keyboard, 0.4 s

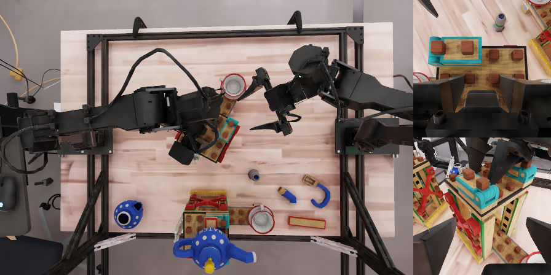R 77 615 64, -83 42 -36, -39 1 92, 79. L -23 619 10, 45 86 -24, -47 0 -88, 45. Camera 850, -5 100 0, 100 5 0

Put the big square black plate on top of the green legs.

L> a2 f11 w1 j1 x15
